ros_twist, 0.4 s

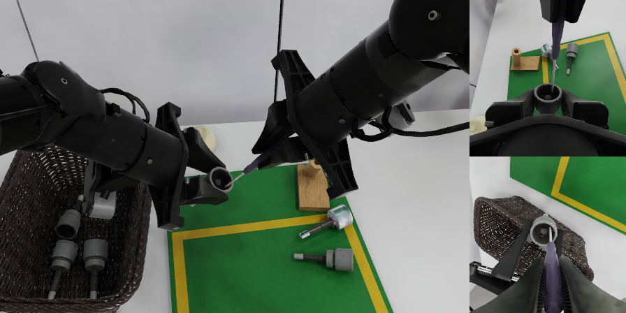R 347 -93 237, 30 48 -82, -86 -23 -45, 10. L 382 -36 162, 17 -67 -72, -96 5 -28, 32. Camera 5 -9 583, 70 -10 -71, -14 -99 0

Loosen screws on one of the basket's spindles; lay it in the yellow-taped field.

right_twist: {linear: {x: 0.001, y: -0.001, z: 0.000}, angular: {x: 0.00, y: 0.00, z: 0.00}}
right_gripper: {position: 0.000}
left_twist: {linear: {x: 0.000, y: 0.000, z: 0.000}, angular: {x: 0.00, y: 0.00, z: 0.00}}
left_gripper: {position: 0.000}
